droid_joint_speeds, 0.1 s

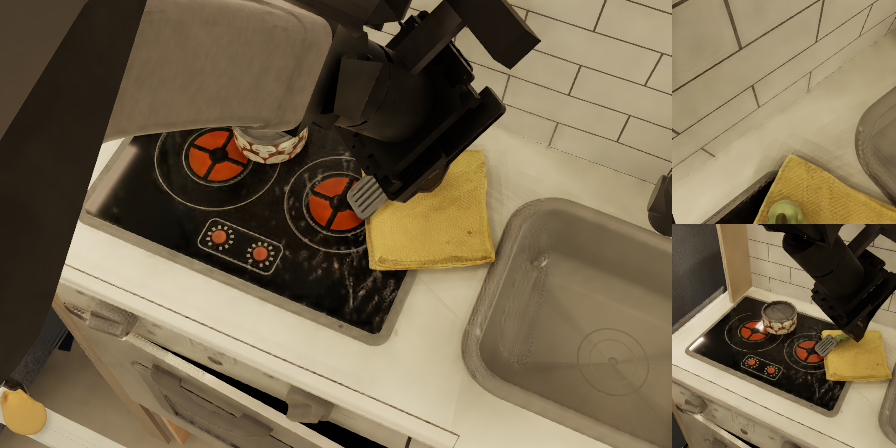R joints -5 114 66 -7 19 25, 439 -80 118, 52 -38 -77, -60 -80 -1, 43. Camera 92 -169 675, 43 19 -88, 41 -91 0

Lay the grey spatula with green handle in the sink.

[0.00, 0.06, -0.04, 0.10, 0.01, 0.00, 0.40]
